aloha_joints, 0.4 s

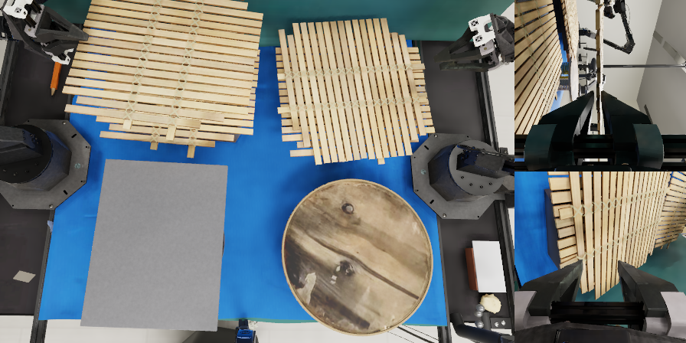R joints -101 -25 46 -138 -87 -27, 191 -369 201, -8 70 -71, -8 71 70, 37. L joints 105 1 54 -72 104 56, 198 328 219, -14 -99 4, 2 3 100, 6. Camera -184 28 791, 23 -5 -97, 2 -100 5
[1.833, 0.013, 0.944, -1.255, 1.820, 0.979, 0.11, -1.762, -0.429, 0.795, -2.412, -1.515, -0.477, 0.61]

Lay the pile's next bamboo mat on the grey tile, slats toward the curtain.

[1.828, 0.018, 0.934, -1.254, 1.822, 0.981, 0.00, -1.758, -0.429, 0.800, -2.407, -1.516, -0.471, 0.61]
